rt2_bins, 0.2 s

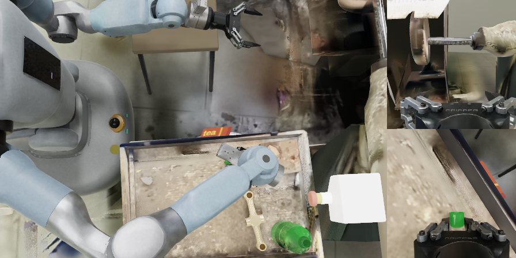R 542 -195 485, -12 13 -98, 50 86 6, 27. L 663 208 570, 96 -14 -26, -14 -99 2, 104. Camera 421 -296 1656, 1 18 -98, 100 -5 0

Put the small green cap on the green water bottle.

0 128 127 130 128 128 128 255 128 128 128 128 128 128 0
